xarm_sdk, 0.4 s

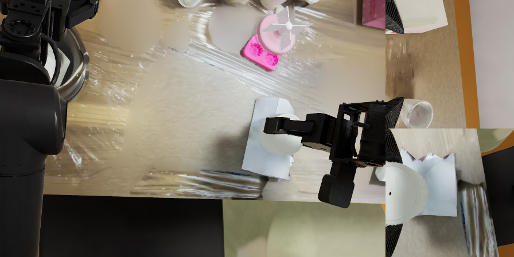R 206 -222 44, 5 16 -99, 27 95 17, 87. L 477 225 166, 79 -14 -59, -17 -99 1, 95. Camera 154 202 851, 8 -28 -96, -3 -96 28
right.set_servo_cartesian([205.5, -222.5, 44.2, 170.4, 0.3, 164.3])
right.set_gripper_position(778)
left.set_servo_cartesian([476.7, 224.7, 166.5, 179.3, -53.5, -8.9])
left.set_gripper_position(850)

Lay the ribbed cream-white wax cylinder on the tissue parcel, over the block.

right.set_servo_cartesian([205.7, -222.7, 43.3, 170.5, 0.3, 164.3])
right.set_gripper_position(653)
